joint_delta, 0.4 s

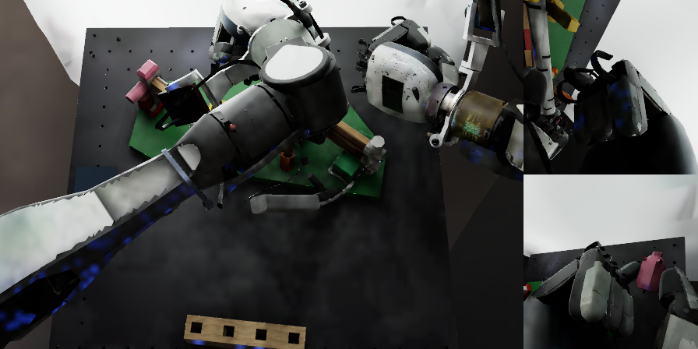R joints -36 -82 108 -59 41 -79, 644 -223 52, 47 -15 -87, -29 -96 0, 24, tips 40 95 66, 43 45 71, 23 74 2, 36 73 -13, 47 71 -29. L joints 1 -109 100 58 69 5, 550 -17 147, -1 -16 -99, 96 26 -5, 19, tips 35 -94 75, 32 -47 77, 25 -73 17, 41 -70 5, 56 -67 -8. Camera 153 -24 854, 38 1 -93, -4 -100 -3

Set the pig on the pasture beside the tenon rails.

R565532433505499498476m500500500l500500500 L467600416483507539506t500501500i500500500
